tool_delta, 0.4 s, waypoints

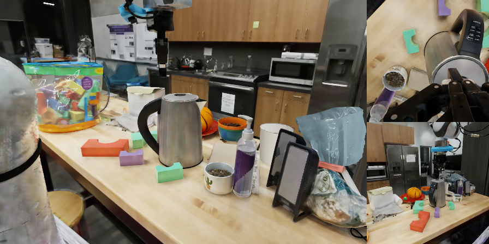R -61 86 677, 0 100 -2, -11 2 99, 0. Camera 383, 0 33 94, 100 1 0

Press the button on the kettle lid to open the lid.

R502525500498501508499
